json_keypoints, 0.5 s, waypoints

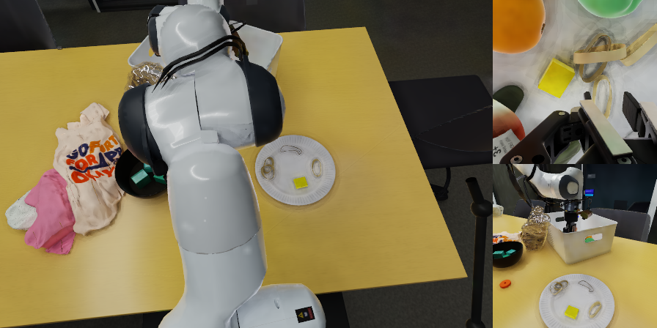R 682 -28 43, -10 7 -99, -99 -14 9, 36. Camera -7 -8 820, 47 -9 -88, -19 -98 0
{"arm": {"points": [693.6, -36.0, 162.1, 709.6, -24.0, 40.5, 653.9, -31.8, 45.5]}}

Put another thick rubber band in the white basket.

{"arm": {"points": [663.4, -101.8, 268.8, 679.7, -93.4, 147.0, 624.0, -91.0, 152.6]}}
